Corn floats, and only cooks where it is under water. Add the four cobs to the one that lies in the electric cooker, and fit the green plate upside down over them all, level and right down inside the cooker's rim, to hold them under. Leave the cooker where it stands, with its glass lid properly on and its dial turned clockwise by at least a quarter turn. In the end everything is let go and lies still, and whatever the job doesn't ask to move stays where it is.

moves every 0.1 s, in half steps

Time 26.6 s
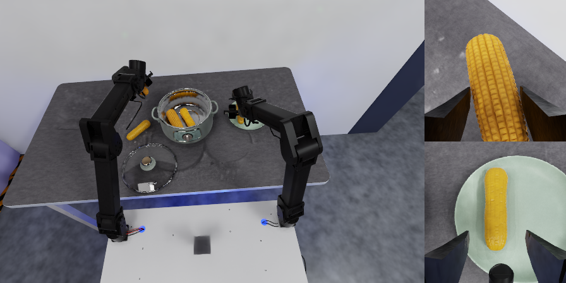C556 R531693421501579562600500499056 L410676446468568566573473563050

L500480500
L498480500
L498478502
L500478502
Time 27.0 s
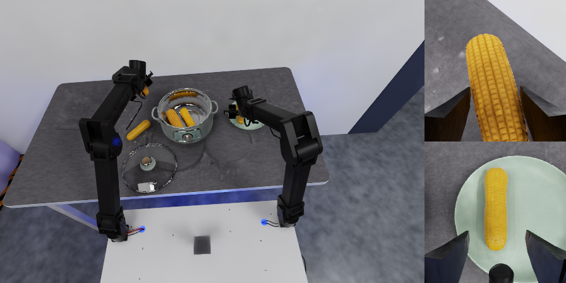C556 R531693421501579562600500499056 L410676446468568566572473563050

L498482502
L498486502
L498492502
L500496500
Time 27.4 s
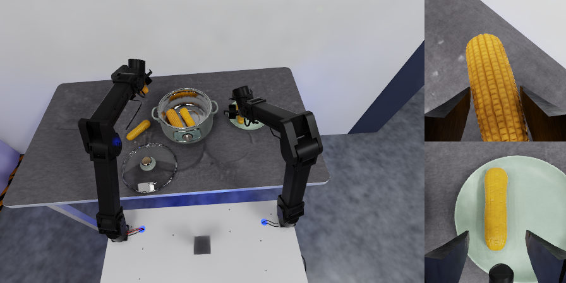C556 R531693421501579562600500499056 L410674446467567567572472563050

hold
hold
hold
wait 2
L519480491498506498490
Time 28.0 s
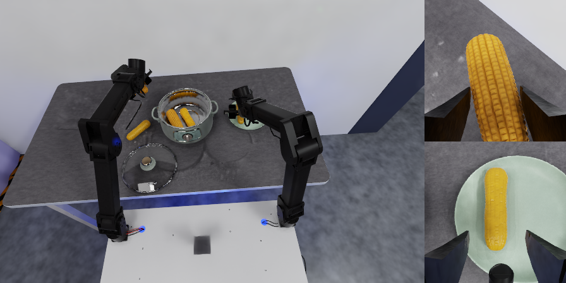C556 R531693421501579562600500499056 L410673446467566567572472564050

L539458483496512496490
L537460487498512494490
L541462485498512494490
L548466479496514494490
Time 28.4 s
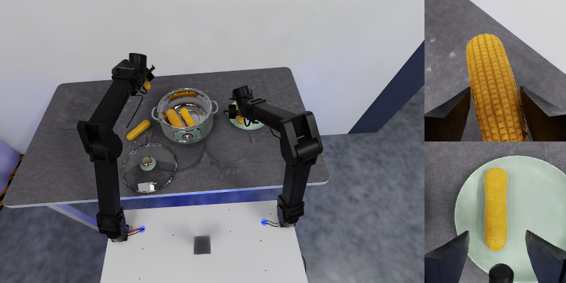C556 R531693421501579562600500499056 L417665443473567569575470559050

L556456474497516492490
L543466483499514492490
L548484479496512494490
L558496474494512494490
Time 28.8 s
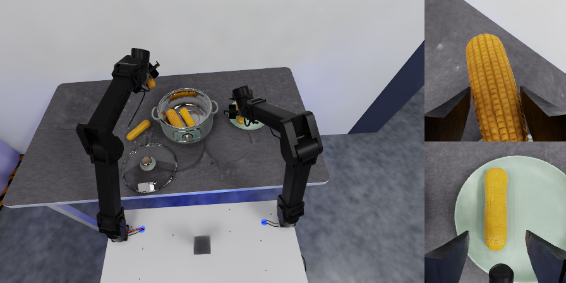C556 R531693421501579562600500499056 L425659440480569570578467554050

L577492467497516492490
L556494476498512494490
L550506478496510494490
L556516476496510494490
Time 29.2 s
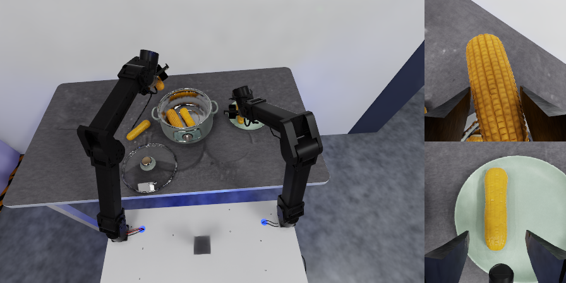C556 R531693421501579562600500499056 L436659435487570570581466548050

L572516471497514492490
L558508480501512492490
L551510482500510494490
L556516478498510494490
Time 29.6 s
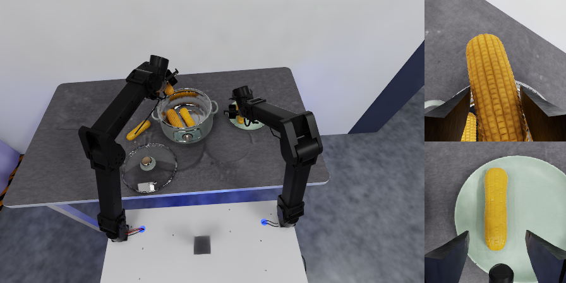C556 R531693421501579562600500499056 L447661430495571570582463543050

L572520471498512494490
L552514480498510494490
R501514512 L549512482500508494490
R500530526 L554516478500508494490
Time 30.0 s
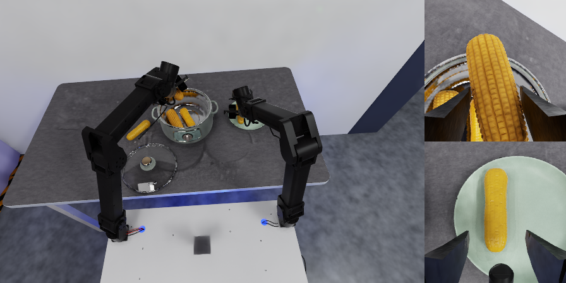C556 R531695422501579562600500498056 L458664426501571570584461538050

R500540534 L572520469498512494490
R496526526 L552514480498510494490
R496528530 L545522485498508494490
R495538540 L549534488498508494490
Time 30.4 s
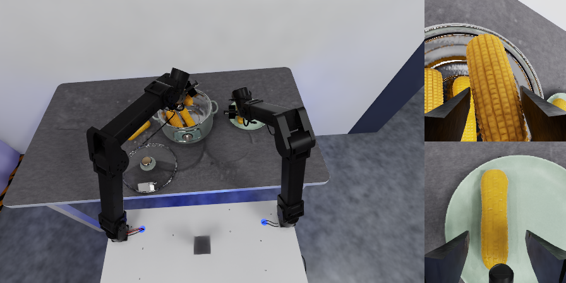C556 R531701428502579562600500497056 L468668422507572569585459534050

R497546540 L561540484498510494490
R495538536 L550556500498508496490
R494530532 L533572514
R494522524 L517562515
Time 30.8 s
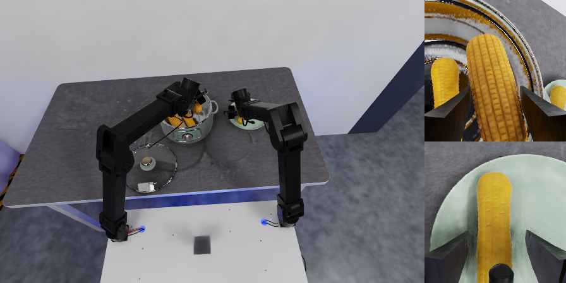C556 R531709434502579562600500497056 L476678421510572569585458531050

R495516514 L515558515
R495508510 L515558519
R496504506 L511562515
R496504504 L508552507
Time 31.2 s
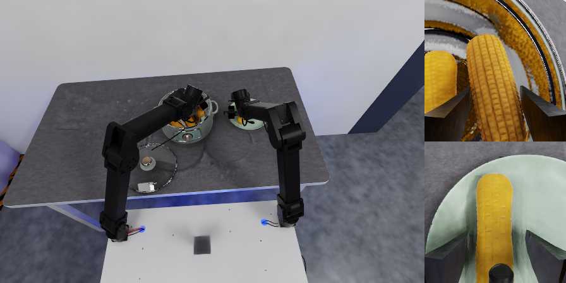C556 R531710435502579562600500497056 L478688424510572569585458531050

R496502502500498500460 L508528505
R496502502500498500460 L506518502
R496502502498498500460 L504512500500500500514
R496502502498500500466 L502512500498500500511
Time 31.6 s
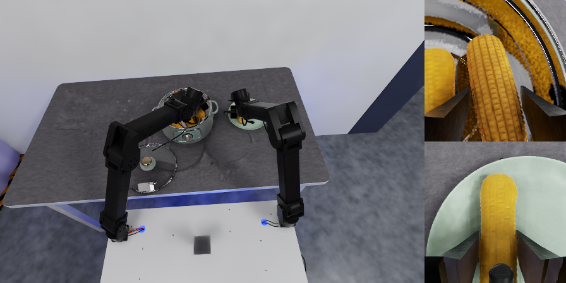C556 R531710435502579562600500497035 L478690425511571569585457531055

R498504500498500500466 L502510500498500500509
R498504498500500500466 L500512498
L502510498
L502510498
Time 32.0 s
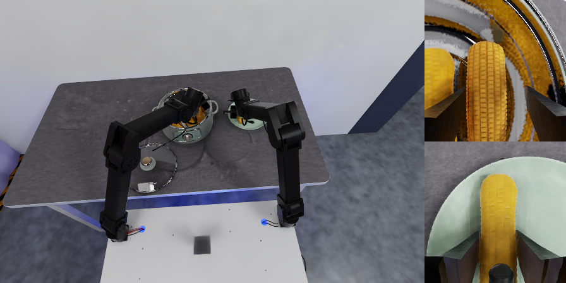C556 R531710436502578562600500497035 L478690425511571569585457531059

R498472498 L500510498
R496442498 L500506498
R498446500 L502504498
R490438499502496504490 L501490490
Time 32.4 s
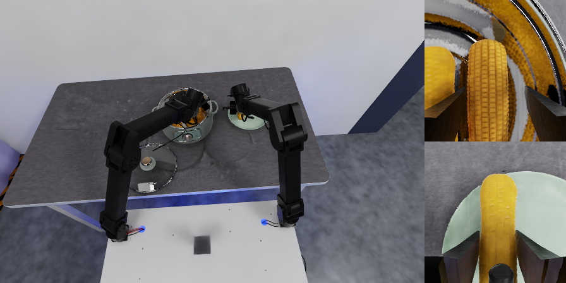C556 R530702435501579562600500498035 L478691424511572569585458531059

R486438493498490504490 L497476482
R478420492500488504490 L496462478
R484440497502490502490 L499468486
R465436487498488504490 L492458469504496504500
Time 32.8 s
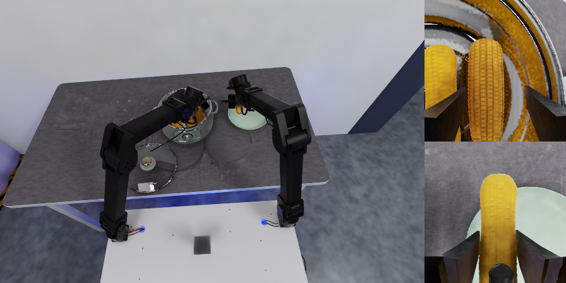C556 R526691435496579561600502504035 L478686421511572568585458531059

R443422480498486504490 L485440453505492508500
R455436485500488504490 L478426444513486515500
R483472491 L472436446515482521500
R508500497 L475464460511484519500
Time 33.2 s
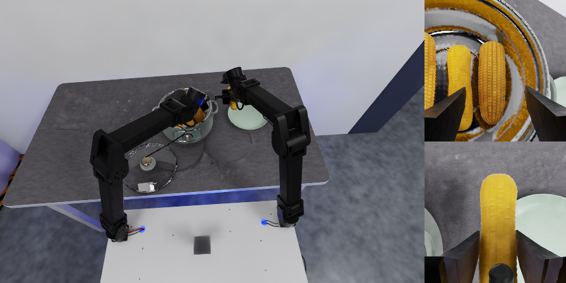C556 R519682432490579560599505511035 L476675411500568574587463534059

R506498500 L475468464509484517500
R506498502 L474466466511484515500
R506496502 L476462466511486515500
R504496502 L482468473509488511500
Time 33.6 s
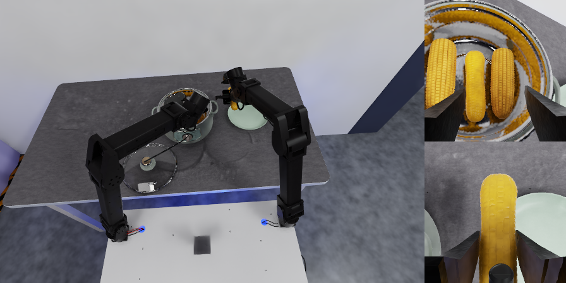C556 R520682432490580560599504510035 L473669405488563577587469538059

L481476479507490511500
L481478481505490508500
L485480483505492508500
L487480485506494506500
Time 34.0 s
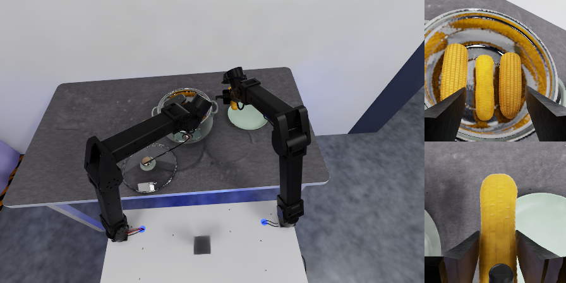C556 R520682432490580560599504510035 L471667402482560578587473541059

L489480487506494504500
L489480487506494504500
L487482487506494506500
L489484489506494504500
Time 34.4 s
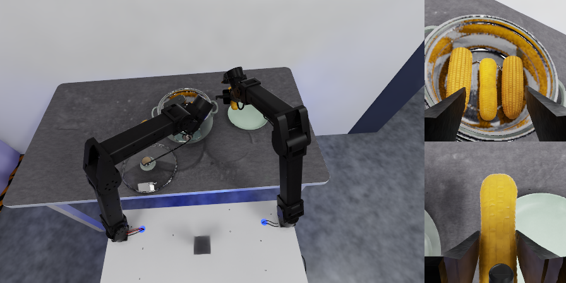C556 R520682432490580560599504510035 L471665400479558579587474543059

L490488495504496502500
L492492497
L494492498
L494492498
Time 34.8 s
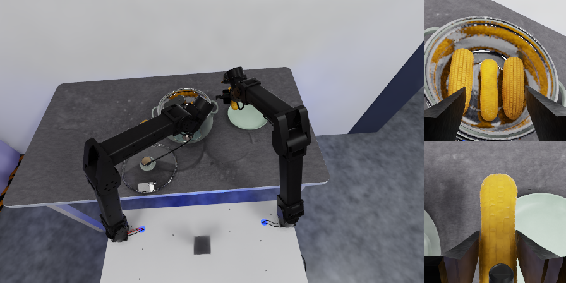C556 R520682432490579560599504510035 L470664399478557579587474543059

L494492498
L494494500
L496498500
hold
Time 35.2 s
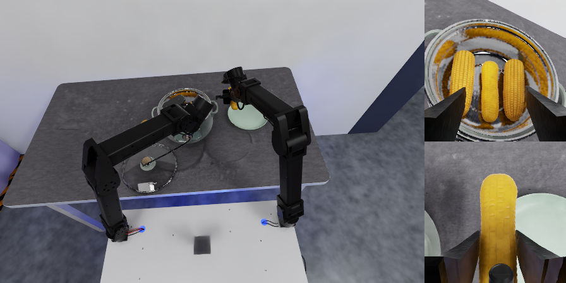C556 R520682432490579560599504510035 L470663399477557579586474543059

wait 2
R478484494500494502490 L480500501496514506500
R459466487500488502490 L462500499491528509500
R435460479500482502490 L462496505491534507500
R428466475498480502490 L471496506491536507500
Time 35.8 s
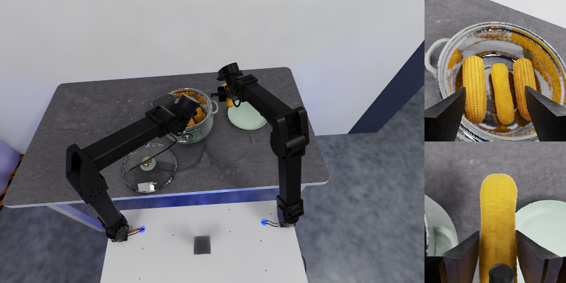C556 R512675431486578560598505517035 L462663399485559579592480532059

R434474475498482504490 L480500503491532507500
R432486475496484504490 L476504502491532507500
R426496475496484502490 L472508502493532508500
R424498474496484502490 L470506502494532506500
